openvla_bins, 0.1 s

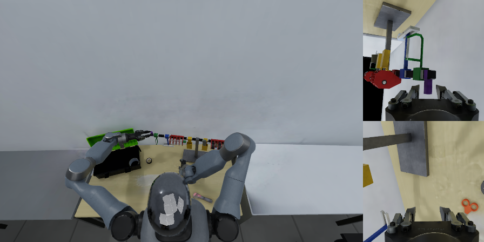R -13 330 1174, -24 5 97, -16 98 -9, 46. L -243 98 1197, 91 -15 38, -38 -66 65, 32. Camera 1242, -3 -68 -74

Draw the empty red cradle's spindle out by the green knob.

128 128 128 128 128 128 117 128 128 128 128 128 128 85
